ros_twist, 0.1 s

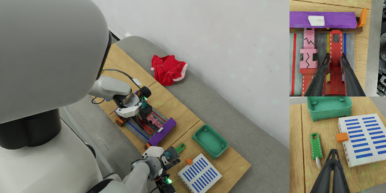R 233 -167 89, 81 -31 -50, -36 -93 1, 0. L 250 -2 84, 0 -62 -79, -100 -2 1, 17. Camera 22 -224 755, 40 38 -84, 69 -73 0

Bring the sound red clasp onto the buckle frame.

right_twist: {linear: {x: 0.000, y: 0.000, z: 0.000}, angular: {x: 0.00, y: 0.00, z: 0.00}}
right_gripper: {position: 0.000}
left_twist: {linear: {x: -0.008, y: -0.002, z: -0.044}, angular: {x: 0.01, y: -0.03, z: -0.06}}
left_gripper: {position: 0.000}
